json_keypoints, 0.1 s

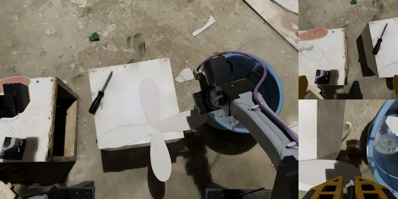R 315 -170 400, 13 11 -98, 30 -95 -7, 9. L 271 330 671, 46 1 -89, 1 -100 0, 93. Camera 143 1 1174, 22 1 -97, 1 -100 0
{"right": {"points": [298.9, -183.9, 517.7, 310.7, -156.5, 400.5, 319.3, -184.2, 398.5]}, "left": {"points": [216.0, 329.1, 778.1, 271.5, 273.8, 671.1, 270.0, 386.8, 671.5]}}

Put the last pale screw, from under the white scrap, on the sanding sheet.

{"right": {"points": [272.7, -113.1, 516.2, 289.3, -73.3, 403.6, 301.8, -93.1, 400.9]}, "left": {"points": [215.8, 329.1, 778.1, 271.3, 273.7, 671.2, 269.9, 386.7, 671.6]}}
